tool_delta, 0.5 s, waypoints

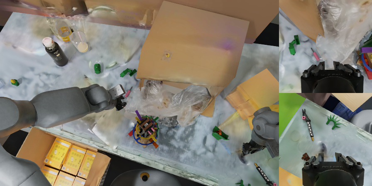R 488 1018 81, 13 96 -25, -97 6 -25, 32. L -73 1024 333, 29 92 28, 46 12 -88, 25. Camera 1158, 0 94 34, 100 0 0

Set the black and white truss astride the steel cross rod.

R544415608507538473501 L467477557513507447499
